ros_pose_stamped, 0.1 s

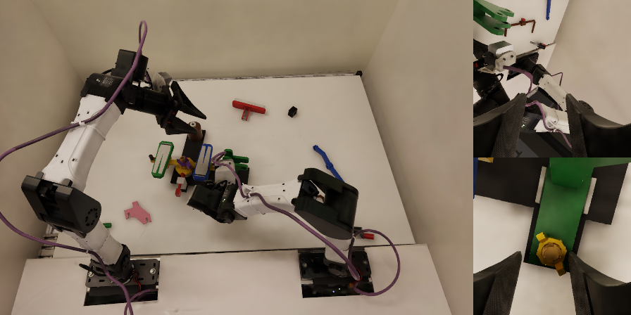R 207 14 37, 67 4 -74, 4 -100 -3, 53. L 306 67 322, 15 -79 -60, 32 -53 78, 46. Camera -169 -24 945, 51 -1 -86, -4 -100 -1
right_pose: {position: {x: 0.2066, y: 0.0136, z: 0.0371}, orientation: {x: -0.932, y: -0.013, z: -0.361, w: 0.019}}
right_gripper: {position: 0.0530}
left_pose: {position: {x: 0.3059, y: 0.0667, z: 0.3218}, orientation: {x: 0.876, y: 0.178, z: -0.005, w: 0.448}}
left_gripper: {position: 0.0456}

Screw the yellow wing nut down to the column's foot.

right_pose: {position: {x: 0.1981, y: 0.0078, z: 0.0437}, orientation: {x: -0.933, y: -0.018, z: -0.360, w: 0.006}}
right_gripper: {position: 0.0548}
left_pose: {position: {x: 0.3059, y: 0.0669, z: 0.3219}, orientation: {x: 0.876, y: 0.178, z: -0.005, w: 0.448}}
left_gripper: {position: 0.0462}
